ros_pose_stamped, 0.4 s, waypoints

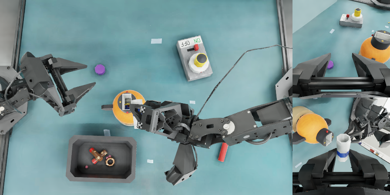R -61 40 211, 28 76 -58, -13 63 76, 23. L 39 181 137, 43 -81 -40, -88 -47 0, 47. Camera -151 35 781, 20 -2 -98, 0 -100 2
right_pose: {position: {x: -0.0612, y: 0.0404, z: 0.2114}, orientation: {x: 0.002, y: 0.890, z: 0.428, w: 0.159}}
right_gripper: {position: 0.0231}
left_pose: {position: {x: 0.0389, y: 0.1812, z: 0.1372}, orientation: {x: 0.718, y: -0.432, z: 0.467, w: 0.282}}
left_gripper: {position: 0.0473}

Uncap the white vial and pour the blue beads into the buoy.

right_pose: {position: {x: -0.0763, y: 0.0255, z: 0.2114}, orientation: {x: 0.040, y: 0.894, z: 0.443, w: 0.054}}
right_gripper: {position: 0.0000}
left_pose: {position: {x: -0.0111, y: 0.1714, z: 0.1372}, orientation: {x: 0.676, y: -0.510, z: 0.422, w: 0.325}}
left_gripper: {position: 0.0481}
